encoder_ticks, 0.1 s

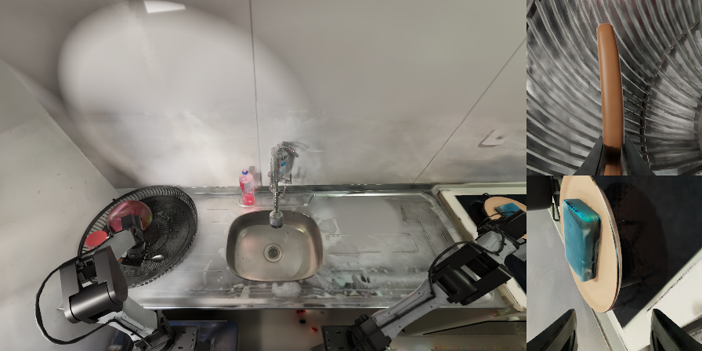R joints -61 135 112 -9 0 90, 317 -892 261, 41 -75 -53, -25 46 -85, 48. L joints 26 98 53 -35 -22 -62, 258 504 153, 0 42 -91, 100 0 0, 11. Camera -59 -40 1013, 66 3 -75, 0 -100 -3
1349,3587,3325,1950,2048,3069,48,2338,3158,2654,1653,1796,1342,11

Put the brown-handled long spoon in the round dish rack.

1349,3587,3324,1948,2045,3067,49,2338,3158,2656,1648,1787,1345,0
